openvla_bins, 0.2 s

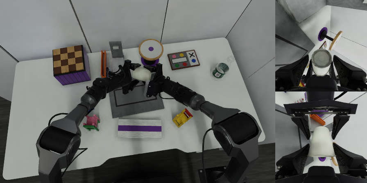R 39 -79 836, -64 -43 63, 8 -86 -50, 71. L -4 -84 839, 64 -33 69, 9 -86 -50, 77. Camera 860, 0 -37 -93

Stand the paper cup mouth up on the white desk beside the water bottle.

128 128 128 128 128 128 176 115 136 116 128 128 128 200
